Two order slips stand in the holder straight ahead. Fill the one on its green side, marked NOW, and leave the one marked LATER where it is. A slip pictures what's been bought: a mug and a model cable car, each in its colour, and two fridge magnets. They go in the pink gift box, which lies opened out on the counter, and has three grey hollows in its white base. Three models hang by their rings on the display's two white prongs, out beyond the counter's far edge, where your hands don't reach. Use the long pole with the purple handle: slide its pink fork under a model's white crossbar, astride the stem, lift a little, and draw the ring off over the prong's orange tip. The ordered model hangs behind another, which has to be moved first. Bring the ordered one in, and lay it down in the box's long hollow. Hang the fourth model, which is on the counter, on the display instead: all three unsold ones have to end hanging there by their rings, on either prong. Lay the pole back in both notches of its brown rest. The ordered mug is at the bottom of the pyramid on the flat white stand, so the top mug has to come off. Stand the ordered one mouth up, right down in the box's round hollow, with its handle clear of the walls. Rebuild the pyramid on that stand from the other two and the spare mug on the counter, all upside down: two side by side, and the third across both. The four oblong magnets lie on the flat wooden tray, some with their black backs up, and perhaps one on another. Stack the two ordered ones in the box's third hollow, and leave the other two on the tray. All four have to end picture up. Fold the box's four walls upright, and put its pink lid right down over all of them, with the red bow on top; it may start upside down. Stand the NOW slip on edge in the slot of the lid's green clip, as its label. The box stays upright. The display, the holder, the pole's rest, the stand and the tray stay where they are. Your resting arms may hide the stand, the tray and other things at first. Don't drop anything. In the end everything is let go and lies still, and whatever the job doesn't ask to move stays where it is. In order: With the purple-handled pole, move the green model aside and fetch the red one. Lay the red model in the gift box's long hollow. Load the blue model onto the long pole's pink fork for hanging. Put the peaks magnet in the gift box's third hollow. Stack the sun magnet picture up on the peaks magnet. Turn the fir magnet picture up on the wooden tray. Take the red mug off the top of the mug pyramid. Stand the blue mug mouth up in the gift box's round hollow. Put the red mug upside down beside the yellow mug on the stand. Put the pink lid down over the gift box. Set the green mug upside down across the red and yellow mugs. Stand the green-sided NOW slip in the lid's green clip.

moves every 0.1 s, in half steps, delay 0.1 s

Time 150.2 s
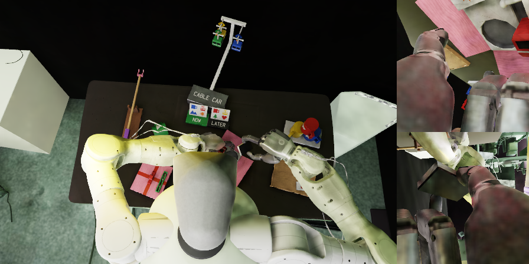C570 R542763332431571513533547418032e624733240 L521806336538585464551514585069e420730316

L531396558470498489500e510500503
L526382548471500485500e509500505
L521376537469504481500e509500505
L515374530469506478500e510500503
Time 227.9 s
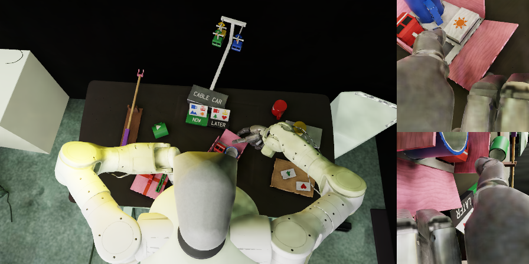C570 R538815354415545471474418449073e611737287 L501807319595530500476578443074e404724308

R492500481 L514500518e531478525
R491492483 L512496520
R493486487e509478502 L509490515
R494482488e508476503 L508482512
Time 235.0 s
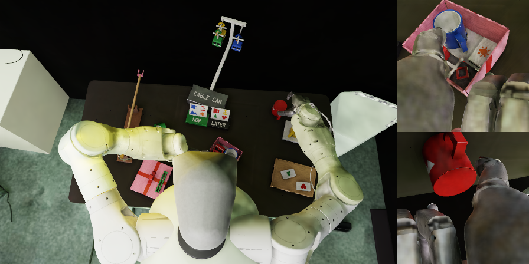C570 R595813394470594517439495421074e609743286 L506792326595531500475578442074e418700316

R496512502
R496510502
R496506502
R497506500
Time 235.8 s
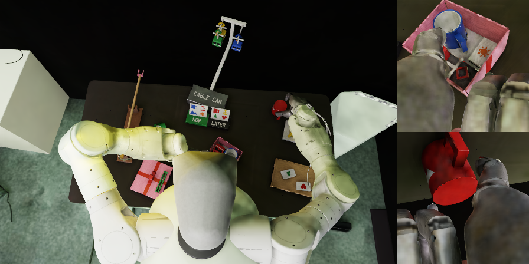C570 R594816395471594517439496421074e607744288 L506792326595531500475578442074e418700316

R497506500
R497506500
R497508500
R499508502501500498500
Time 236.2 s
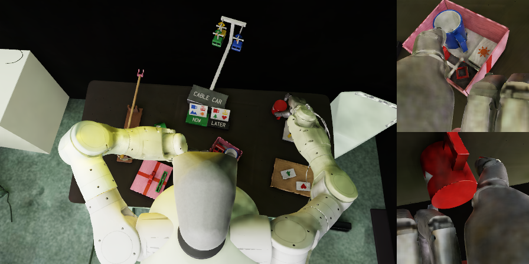C570 R593818395471594517439496421074e606745288 L506792326595531500475578442074e418700316

R499508502
R497506500
R497504500
hold
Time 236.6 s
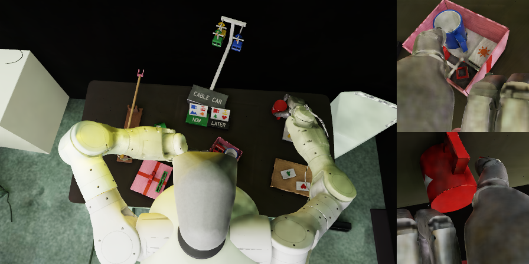C570 R593819395472594517439496421074e605746288 L506792326595531500475578442074e418700316

hold
hold
R500500500500500500460
R500500500500500500460
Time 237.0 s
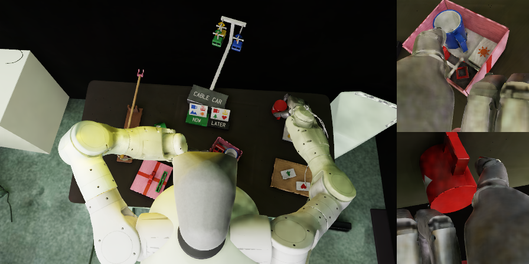C570 R593819395472594517439496421064e605746289 L506792326595531500475578442074e418700316

R500500500500500500460
R500500500500500500460
R500500500500500500460
R500490500
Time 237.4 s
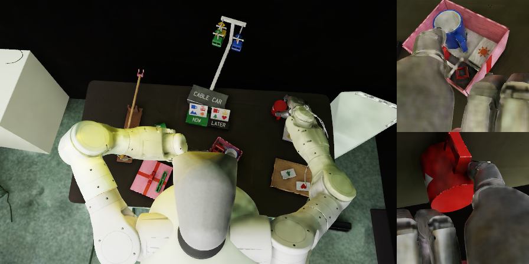C570 R593819395472594517439496421055e605746288 L506792326595531500475578442074e418700316

R500478500
R502472501
R502472501
R502482501
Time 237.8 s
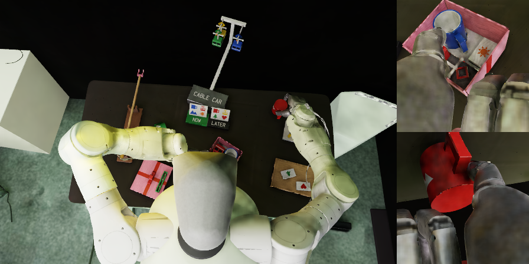C570 R593815395472594517439496421055e607744288 L506792326595531500475578442074e418700316

R502494501
hold
hold
R516496500e504496498
R556490493498498499490e515484494
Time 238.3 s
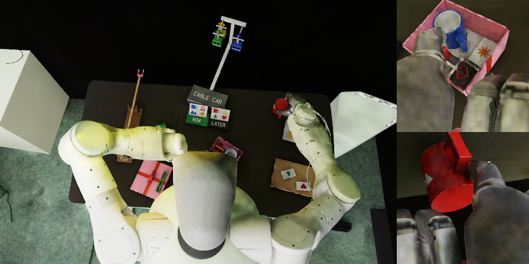C570 R593814395472594517439496421055e608743287 L506792326595531500475578442074e418700316

R605482484e526470487
R642468472500500497490e535458479
R662456460e538452474
R665446450e535452472
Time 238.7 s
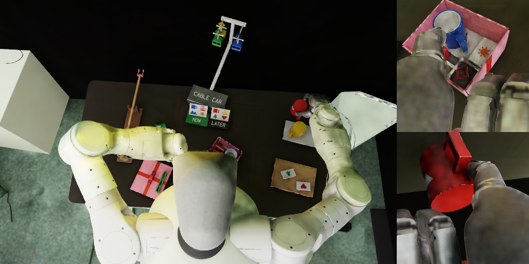C570 R617809391473595516440496420055e613737284 L506792326595531500475578442074e418700316

R646444445e531458471
R614450450500502503490e523468475
R567466467e514480483
R526488487e506492492
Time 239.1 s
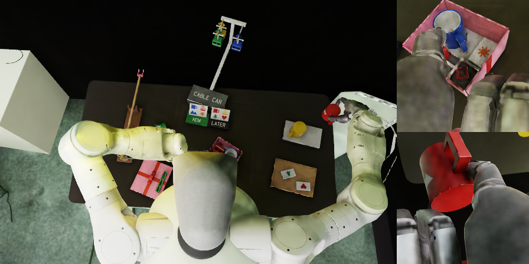C570 R645798380472595517439496421055e619729279 L506792326595531500475578442074e418700316

R504498498
hold
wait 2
R489510494502496501490e503504492
R465530480502484501490e506512479
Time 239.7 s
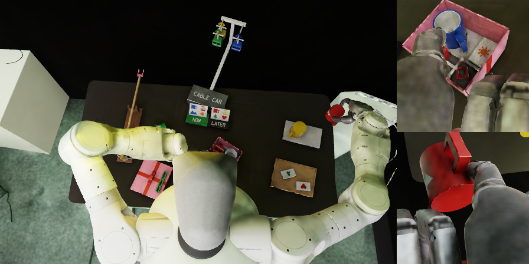C570 R646797379472594517439496420055e620729278 L506792326595531500475578442074e418700316

R443550460500470500490e509520466
R428556446500464500490e509524456
R428550440500464500490e510520455
R439538444500466500490e507514462
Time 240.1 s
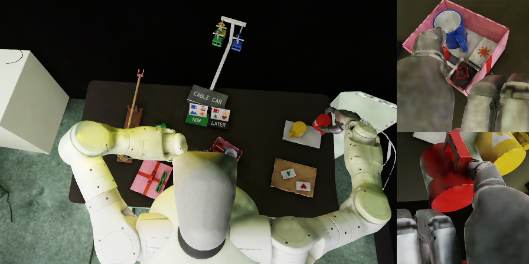C570 R633807370468594511459497409055e621732271 L506792326595531500475578442074e418700316

R465522464500478500490e505508478
R487508484500492500490e502502491
R498502496
hold
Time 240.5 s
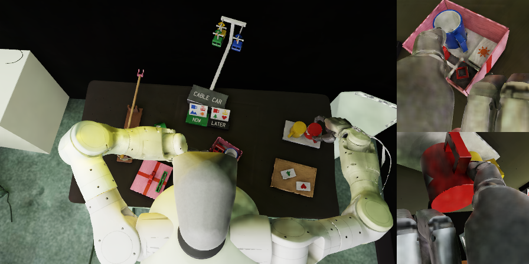C570 R626811364467594507471497404055e622734266 L506792326595531500475578442074e418700316

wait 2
R503504500
R503508500498502499490
R500508500
R501508498500502500490
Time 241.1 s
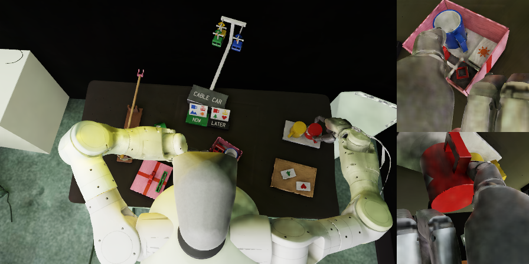C570 R627812364467594507470496405055e622734267 L506792326595531500475578442074e418700316

R501508498
R503508500498502499490
R502506501
R500504500
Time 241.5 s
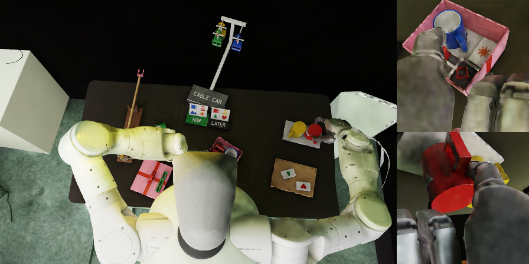C570 R627813364468594507469496405055e622735267 L506792326595531500475578442074e418700316

R500506500
R500508500
R498508499
R498508499
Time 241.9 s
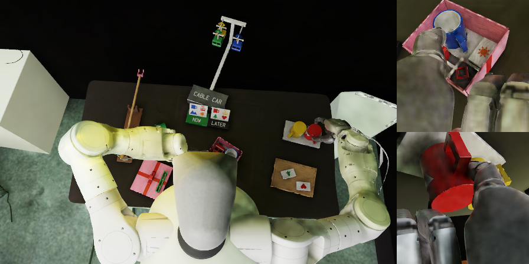C570 R627814364468595507469496405055e621735267 L506792326595531500475578442074e418700316

R500508500
R500508500
R500504500
R497502500
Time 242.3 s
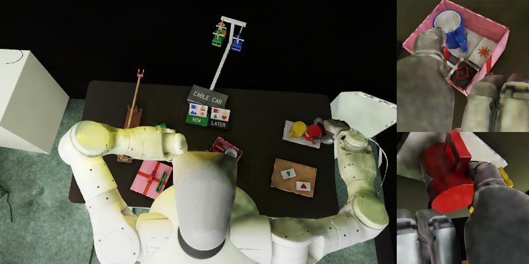C570 R627816364468595507469496405055e621736268 L506792326595531500475578442074e418700316

R498502499
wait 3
R500500500500500500523
R500500500500500500523
R500500500500500500519
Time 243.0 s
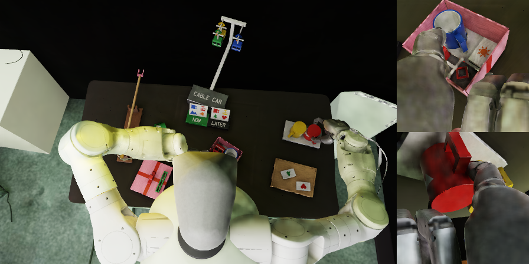C570 R627816364468595507469496405062e621736268 L506792326595531500475578442074e418700316

hold
hold
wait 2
R500488500
R501478498
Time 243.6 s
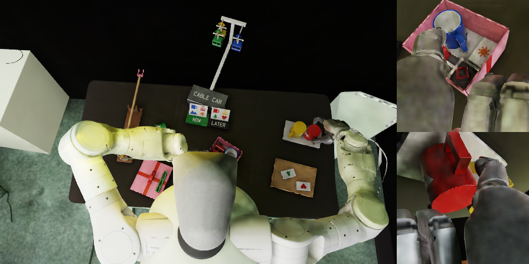C570 R627816364468595507469496405073e621736268 L506792326595531500475578442074e418700316

R506474499
R504472501
R502472501
R503472500
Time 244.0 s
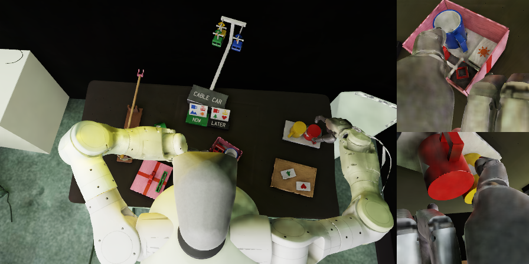C570 R627810364468595506469496405073e622733266 L506792326595531500475578442074e418700316

R503484500
R502496501
hold
hold
